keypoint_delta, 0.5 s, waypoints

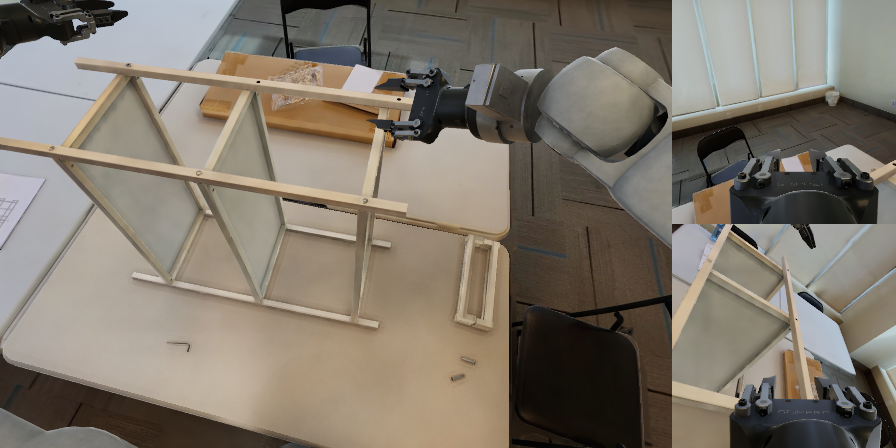R 59 400 468, -64 48 60, 23 -63 74, 46. L -357 347 634, 60 27 76, 77 6 -63, 36. Camera 1000, 0 84 54, 100 0 0

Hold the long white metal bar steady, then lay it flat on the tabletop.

R363548600487487496473483484 L513539462403570534403577485
